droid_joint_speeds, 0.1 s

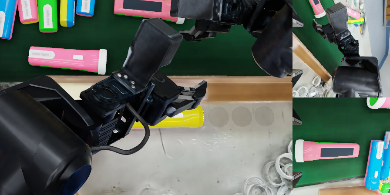R joints -40 -22 68 -78 11 39 36, 524 -54 76, 37 30 -88, 93 -7 36, 78. L joints 7 30 -16 -141 49 65 0, 334 22 259, 45 -72 -53, -71 -65 27, 73. Camera 157 205 868, 21 -19 -96, -5 -98 19

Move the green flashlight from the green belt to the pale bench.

[0.00, 0.00, 0.00, -0.02, 0.01, 0.01, -0.01, 0.26, -0.01, -0.02, -0.01, 0.00, -0.01, 0.01, 0.01, 0.32]
